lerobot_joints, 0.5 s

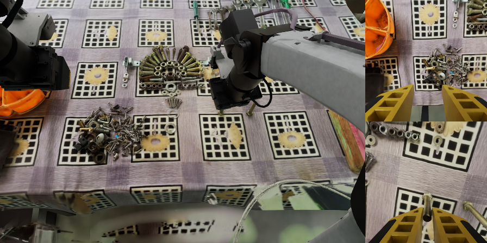R joints 13 103 73 -46 0 0, 370 -144 65, 24 5 -97, 23 -97 0, 10. L joints -3 89 85 -68 0 -3, 337 215 191, 31 0 -95, 0 -100 0, 34. Camera 59 -16 546, 47 -4 -88, -3 -100 3
{"right_j1.pos": 13.2, "right_j2.pos": 103.3, "right_j3.pos": 72.9, "right_j4.pos": -45.9, "right_j5.pos": 0.4, "right_j6.pos": 0.0, "right_grip.pos": 10, "left_j1.pos": -2.8, "left_j2.pos": 88.5, "left_j3.pos": 84.6, "left_j4.pos": -68.1, "left_j5.pos": -0.4, "left_j6.pos": -2.7, "left_grip.pos": 36}

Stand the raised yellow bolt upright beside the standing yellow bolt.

{"right_j1.pos": 13.2, "right_j2.pos": 104.4, "right_j3.pos": 72.8, "right_j4.pos": -45.9, "right_j5.pos": 0.4, "right_j6.pos": 0.0, "right_grip.pos": 0, "left_j1.pos": -2.8, "left_j2.pos": 88.1, "left_j3.pos": 84.6, "left_j4.pos": -67.9, "left_j5.pos": -0.4, "left_j6.pos": -2.7, "left_grip.pos": 37}
